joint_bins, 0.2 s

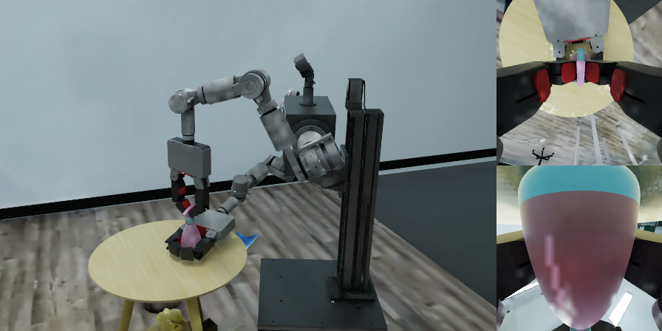R joints 121 -115 28 44 94 -1 -78, 563 313 34, 47 87 -17, -88 47 0, 0. L joints -62 97 82 -78 -3 -73 -64, 515 226 164, 1 0 -100, -79 62 -1, 2. Torso joints 443. Base. Camera 216 1917 983, 4 -94 -34, -100 -5 0

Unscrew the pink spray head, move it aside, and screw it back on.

128 128 128 128 128 128 128 0 133 122 120 128 138 132 158 0 128 128 128 128
